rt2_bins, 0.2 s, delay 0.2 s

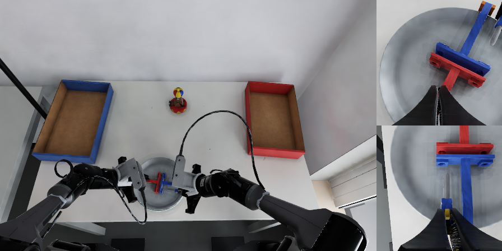R 184 -7 74, 6 48 -88, 99 -15 -1, 9. L 223 122 72, 23 -62 -75, -93 -36 1, 5. Camera -3 1 850, 48 -3 -87, 1 -100 3

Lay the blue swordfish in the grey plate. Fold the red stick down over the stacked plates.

0 128 128 128 127 129 128 255 128 128 128 128 128 128 241
